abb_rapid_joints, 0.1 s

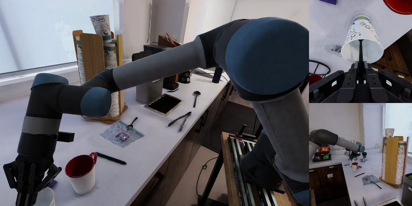R joints -168 -49 73 -113 -53 88, 658 432 142, -14 59 -80, -97 -24 -1, 9. Camera 339 538 536, 23 -84 -48, -95 -30 8
MoveAbsJ [-167.8,-49.2,72.7,-112.8,-52.9,88.1], vmax, fine, tool0;
g_MoveTo 9.4;

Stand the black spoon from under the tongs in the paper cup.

MoveAbsJ [-167.8,-48.2,73.4,-114.1,-52.9,88.1], vmax, fine, tool0;
g_MoveTo 0.1;
